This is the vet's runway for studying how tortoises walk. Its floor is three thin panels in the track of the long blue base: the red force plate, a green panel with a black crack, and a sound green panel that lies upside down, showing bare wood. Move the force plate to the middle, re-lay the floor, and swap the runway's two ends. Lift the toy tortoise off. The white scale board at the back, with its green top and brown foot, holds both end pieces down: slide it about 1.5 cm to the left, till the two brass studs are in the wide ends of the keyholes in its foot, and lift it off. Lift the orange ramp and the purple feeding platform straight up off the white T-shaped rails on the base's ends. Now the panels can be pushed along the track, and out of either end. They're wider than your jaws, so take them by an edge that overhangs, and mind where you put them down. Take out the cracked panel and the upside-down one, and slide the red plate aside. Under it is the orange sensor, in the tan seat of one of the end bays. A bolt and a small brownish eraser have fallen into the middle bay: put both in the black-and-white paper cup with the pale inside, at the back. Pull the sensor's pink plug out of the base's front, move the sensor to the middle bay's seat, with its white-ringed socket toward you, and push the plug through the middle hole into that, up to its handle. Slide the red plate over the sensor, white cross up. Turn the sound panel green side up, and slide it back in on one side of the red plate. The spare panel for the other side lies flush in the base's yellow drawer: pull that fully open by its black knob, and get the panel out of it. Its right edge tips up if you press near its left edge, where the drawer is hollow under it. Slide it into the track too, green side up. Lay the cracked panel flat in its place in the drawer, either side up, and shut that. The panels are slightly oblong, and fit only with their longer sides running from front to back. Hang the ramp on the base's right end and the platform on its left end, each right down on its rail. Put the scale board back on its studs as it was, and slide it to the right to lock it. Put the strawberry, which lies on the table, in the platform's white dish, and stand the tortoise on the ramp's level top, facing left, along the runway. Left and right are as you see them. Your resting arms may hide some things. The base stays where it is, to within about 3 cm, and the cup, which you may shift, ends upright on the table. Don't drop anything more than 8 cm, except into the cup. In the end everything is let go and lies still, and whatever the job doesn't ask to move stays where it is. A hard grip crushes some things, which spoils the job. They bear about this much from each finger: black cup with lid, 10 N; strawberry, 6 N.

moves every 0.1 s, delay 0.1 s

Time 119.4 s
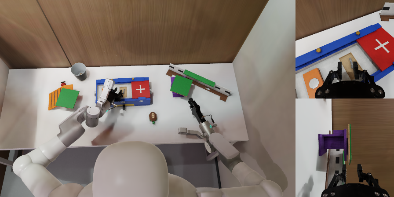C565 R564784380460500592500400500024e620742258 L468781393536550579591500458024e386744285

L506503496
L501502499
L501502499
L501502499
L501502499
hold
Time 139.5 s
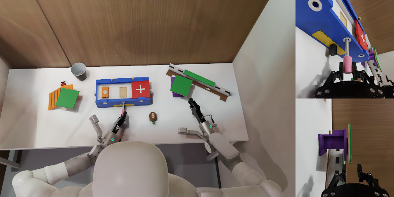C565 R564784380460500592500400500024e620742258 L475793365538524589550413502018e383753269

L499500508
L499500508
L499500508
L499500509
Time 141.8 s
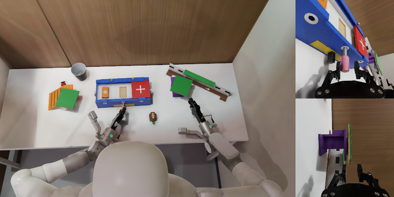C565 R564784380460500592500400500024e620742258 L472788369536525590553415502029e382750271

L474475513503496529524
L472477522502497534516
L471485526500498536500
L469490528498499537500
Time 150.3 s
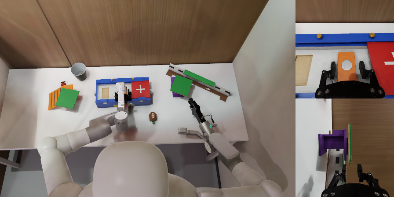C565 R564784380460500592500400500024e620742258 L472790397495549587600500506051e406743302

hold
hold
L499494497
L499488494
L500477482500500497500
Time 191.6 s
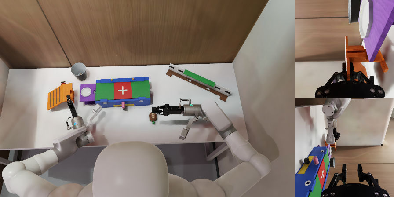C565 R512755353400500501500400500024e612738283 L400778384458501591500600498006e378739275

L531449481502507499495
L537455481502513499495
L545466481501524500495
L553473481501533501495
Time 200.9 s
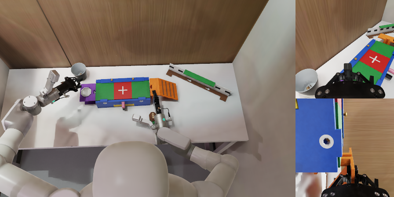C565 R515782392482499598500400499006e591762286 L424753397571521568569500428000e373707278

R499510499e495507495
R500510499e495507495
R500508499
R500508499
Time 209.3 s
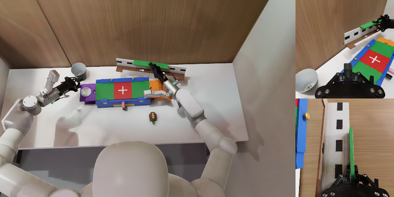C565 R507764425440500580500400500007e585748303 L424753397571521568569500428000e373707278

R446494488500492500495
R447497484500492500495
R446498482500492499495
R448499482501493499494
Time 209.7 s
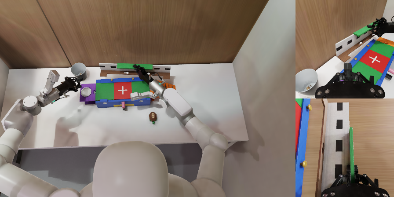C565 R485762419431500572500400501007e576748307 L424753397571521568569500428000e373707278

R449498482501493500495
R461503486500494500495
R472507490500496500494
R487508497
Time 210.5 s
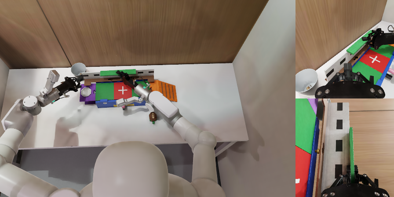C565 R466765412425500566500400500007e566749309 L424753397571521568569500428000e373707278

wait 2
R500499500
R501500501
hold
R501501501501501500495
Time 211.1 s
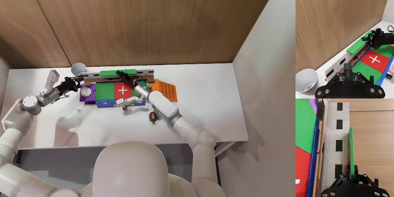C565 R466765413424500566500400500007e566749309 L424753397571521568569500428000e373707278

hold
R500503500
R500505500
R500506500
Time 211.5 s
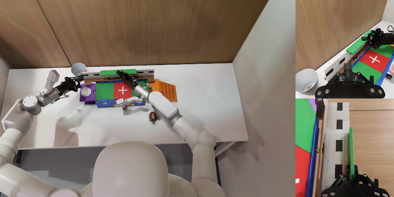C565 R466766413425499566500400499007e566750309 L424753397571521568569500428000e373707278

R499507499
R499507499
R500506499
R500504500
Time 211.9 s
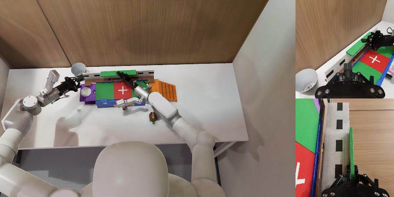C565 R466768413425499566500400499007e565750309 L424753397571521568569500428000e373707278

hold
hold
hold
hold
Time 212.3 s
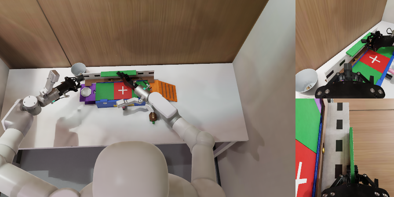C565 R466768413425499566500400499007e565750309 L424753397571521568569500428000e373707278

R500500499500500499524
R500500500500500499525
R500500500500500500520
R501501501500500500505
hold
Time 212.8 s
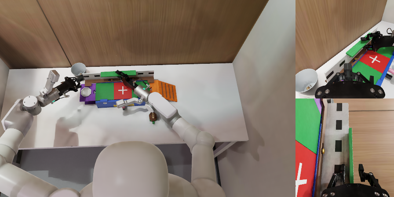C565 R466768413425499566500400499030e565750309 L424753397571521568569500428000e373707278

hold
hold
R505500497
R508499493
R520500484497500501500 L504504504
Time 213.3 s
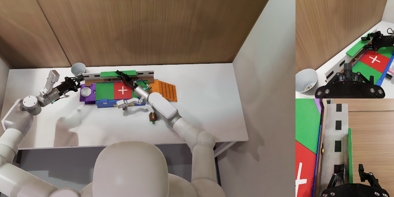C565 R466768412425499566500400499030e567751308 L424753397571521568569500428000e374707279

R528499477494500502500 L508508508
R538502470484501506540 L520520517
R540503463474500511540 L527528524
R543507459468501514529 L533534526
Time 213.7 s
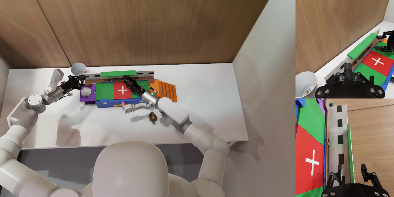C565 R477769401424506565507402517051e582752301 L428757402570520568569500428000e377709284

R545510459465503514510 L531534526
R544516458464504513500 L524526519
R543519459465505513500 L516517512
R542522459466507512500 L506507506
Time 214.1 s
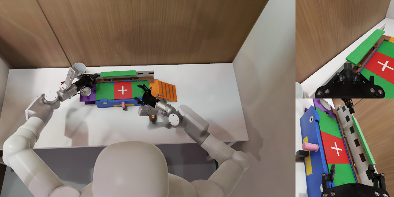C565 R495774385424523561527426561070e600752287 L439768411571521567569500428000e386715296

R543523460466509511500 L502503502
R542523459466510511500
R542524459466512510500
R536528464471511508500
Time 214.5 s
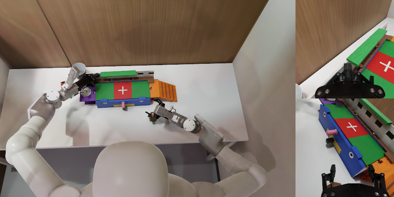C565 R511783369427539556547470583070e612747273 L440769412571521568569500428000e387716297

R531531469476510506500
R520527480485507503500
R511520489493503501500
R504509496497501501500
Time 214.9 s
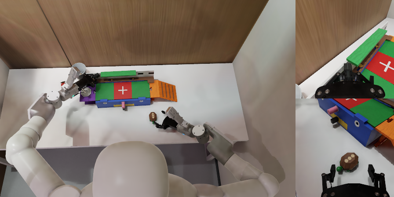C565 R522794358430549551558498581070e618742265 L440769412571521568569500428000e387716297

R503505498
R501501499
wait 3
L501500500
L502500500
L505501500
L507501500
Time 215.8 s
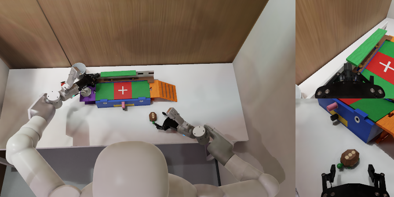C565 R522796358430550551559499581070e618742264 L440769412571521568569500428000e387716297

L508501499
L508501499
L506500500
L506500500
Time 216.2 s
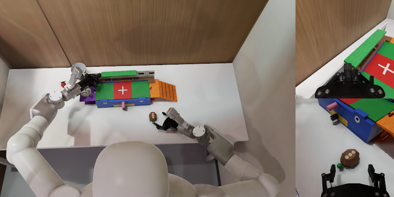C565 R522796358430550551559499581070e618742264 L443770412571521568569500428000e388716298

L507501500
L506501499
L506501499
L506501499
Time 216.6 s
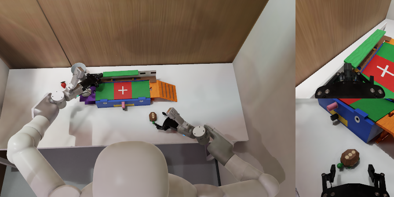C565 R522796358430550551559500581070e618742264 L445769412571520568569500428000e388716298

L506502499
L504501499
L503501499
L503501499
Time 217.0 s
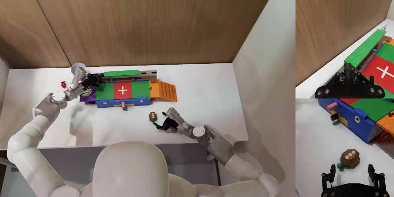C565 R522796358430550551559500581070e618742264 L446770412570520568570500428000e389716298

L503501499
L503501499
L503501499
L503502498
L503501498
L503501499
L500500500
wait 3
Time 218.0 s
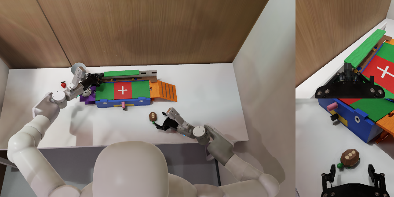C565 R522796358430550551559499581070e618742264 L446769412570521568569500428000e389716299

hold
L498499496
L495497491
L482497482499494501500
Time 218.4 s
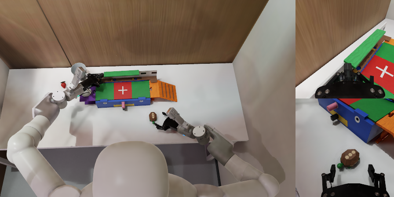C565 R522796358430550551559500581070e618742264 L446769411571521567569500428000e387715297

L469497475498488503500
L456501470495480504540
L450504470493473504540
L447512476491470504540
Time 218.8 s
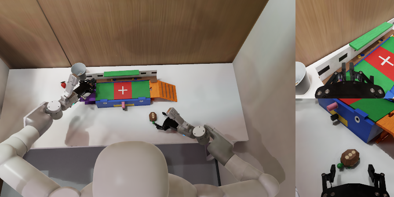C565 R522796358430550551559500581070e618742264 L433770402553528580583500445018e377710285

L446517483490470504522
L446523491490469502509e493506485
L445526497490469501500e499509498
L449532504490471500500
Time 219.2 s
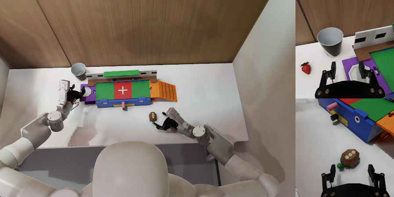C565 R522796358430550551559500581070e618742264 L410778396512542590599500487049e372709276

L451534511491472500500
L455534517492475499500
L459534520492477499500
L469525515495483499500
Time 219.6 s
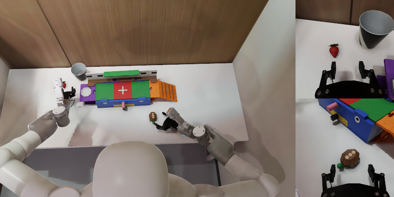C565 R522796358430550551559500581070e618742264 L391792401479554582597499525049e377713284

L481516510497490500500
L487507504498495500500
L494502501
L496500499
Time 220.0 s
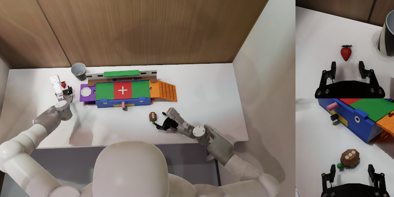C565 R522796358430550551559500581070e618742264 L385798405470558576593500537049e382716291

L497500499
L497500499
L497500499
L497500499
L497500499
L497500500
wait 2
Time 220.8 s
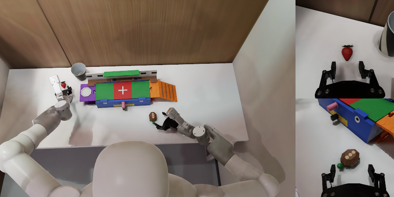C565 R522796358430550551559500581070e618742264 L384798405470558576593500537049e382716291

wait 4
L499502504
L498505509
L496510516
L494514521501500501500
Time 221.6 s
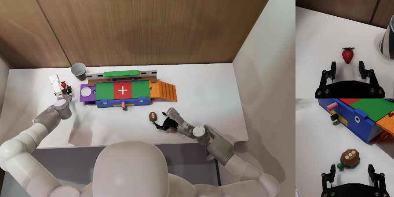C565 R522796358430550551559500581070e618742264 L383799407470558576593499537049e383717293

L493514520
L494513517
L495509511
L497506507
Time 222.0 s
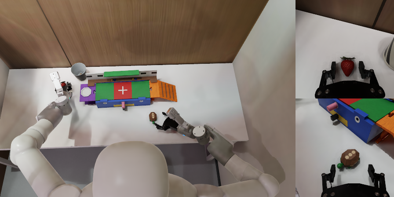C565 R522796358430550551559500581070e618742264 L381804415469557576593500538049e389721298

L499503503499500500474
L501501501500500500474
L501500500500500500482
hold
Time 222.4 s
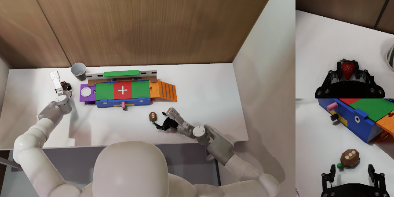C565 R522796358430550551559500581070e618742264 L380805416469557576593500538026e390723299

hold
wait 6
L500496501
L500492500
L504481498500503500500
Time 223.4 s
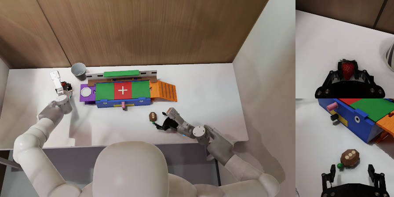C565 R522796358430550551559500581070e618742264 L381804416469557576593500538024e390722299

L508472495500506500500
L518465490501512500500
L527464486501518500500
L533467482500521500500
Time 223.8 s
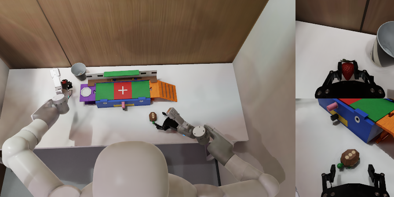C565 R522796358430550551559500581070e618742264 L387793413480557579597500525024e384715293

L536469480500522500500
L539473479501524500500
L540476478501525500500
L541485477500526500500
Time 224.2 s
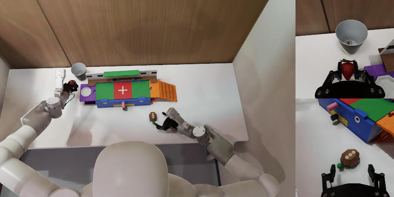C565 R522796358430550551559500581070e618742264 L404782405508557582600500490024e376708284

L542490477500527500500
L533500480500521500500
L524507485500515500500
L513510492500508501500
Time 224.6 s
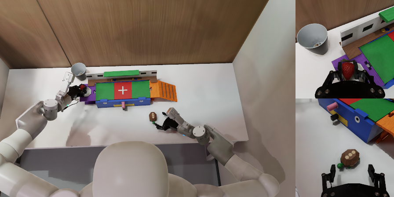C565 R522796358430550551559500581070e618742264 L420779397535557575591500458024e374706279

L503510497500503501500
L500506499
L499504499
hold
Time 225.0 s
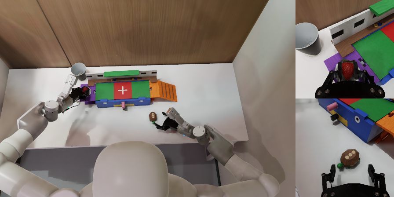C565 R522796358430550551559500581070e618742264 L422781396538557573588500453024e374706280

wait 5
L500501500
L499502500
L499505500
L499507500
L500507499
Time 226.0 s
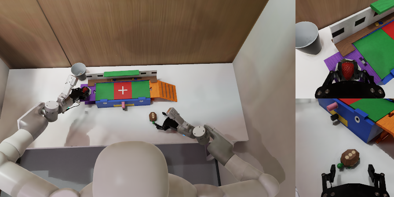C565 R522796358430550551559500581070e618742264 L422783396538557573588501453024e374707280

L500505499
L499502500499500500520
L499500500500500500520
L500500500500500500514
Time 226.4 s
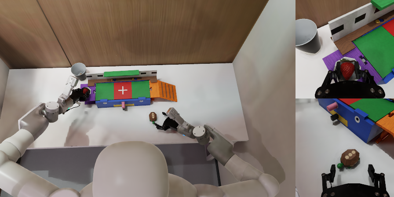C565 R522796358430550551559500581070e618742264 L422784395539557573588500453032e375707281

L499502499499500500509
L499502499499500500509
L499502499499499500509
L499502499499499500509
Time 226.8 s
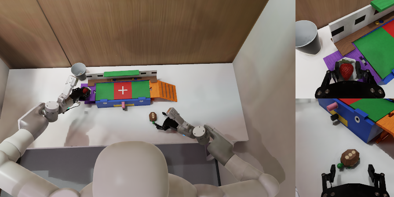C565 R522796358430550551559500581070e618742264 L422784396539557573588500453035e375707281

L499502499500500500509
L499502499500500500508
L499502499499500500508
L499502499499500500509
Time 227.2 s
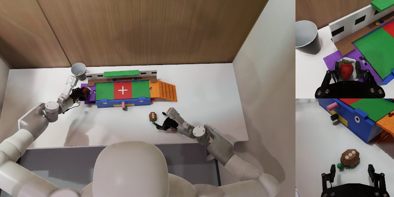C565 R522796358430550551559500581070e618742264 L422784396539556573588500453035e375707281

L499502499499499500509
L499502499499499500508
L499502498499500500508
L499502498499500500508
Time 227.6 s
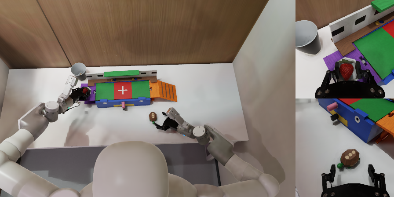C565 R522796358430550551559500581070e618742264 L422784396539556573588500453035e375707281

L499502499499500501508
L498497496499500501508
L496492493500500500508
L493480487500499499508
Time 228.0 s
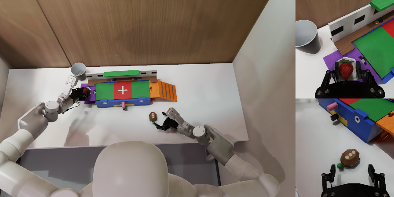C565 R522796358430550551559500581070e618742264 L422783395539557572588500452039e374706279

L491471483
L491464484506492497500
L492464486512484495500
L498467486518477493500
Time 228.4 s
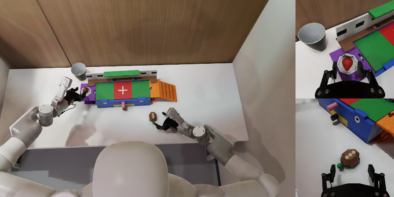C565 R522796358430550551559500581070e618742264 L417773389533552578592501460044e370706269

L500469488522472493500
L504482488515479495500
L506492490509487498500
L503496496505494499500
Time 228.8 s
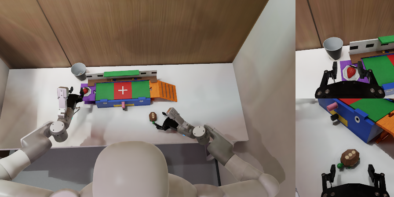C565 R522796358430550551559500581070e618742264 L416761385506528596600500493044e368708264

L504501497
L500501499
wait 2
R498502502
R496504503
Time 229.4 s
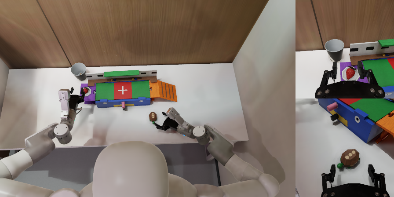C565 R522796358430550551559500581070e618743265 L417761385504525597600500496044e368709265

R489509507500499500500
R485512511500498500500
R483512512
R485511512
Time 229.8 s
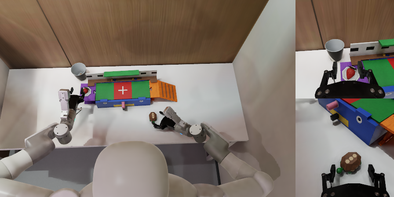C565 R518800361429550550557499582070e615747267 L417761385504525597600500496044e368709265

R486509509
R488508508
R492505505
R495504504
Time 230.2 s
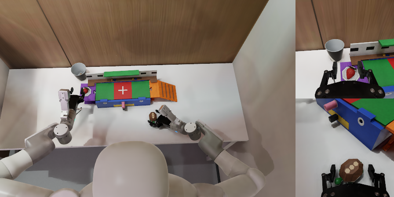C565 R513803364429550550557500582070e610752271 L417761385504525597600500496044e368709265

R498502502500500500468
R499501501499500500468
R499501500500500500478
R499500501500500500487
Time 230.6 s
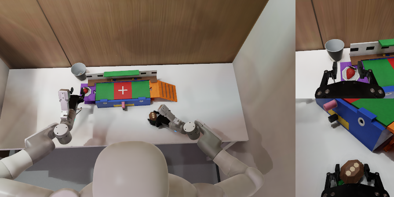C565 R513803365429550550557500582053e610753272 L417761385504525597600500496044e368709265

R499500501500500500487
R499501500500500500487
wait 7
R500495500
R501490500
R507484501500508501490
